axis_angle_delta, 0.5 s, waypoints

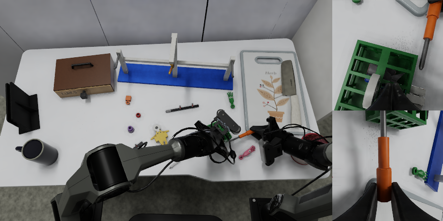R 266 -281 41, 50 58 -64, 63 26 73, 14. L 239 -146 56, 30 -37 -88, -78 -63 0, 0. Camera 3 -5 844, 40 4 -92, 0 -100 -4

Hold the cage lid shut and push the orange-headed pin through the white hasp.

right position: -0.5 0.8 -0.2; rotation: -0.93 0.21 0.31 1.2; gripper: 0.0
left position: -0.5 1.0 -1.9; rotation: 0.95 0.31 0.00 3.3
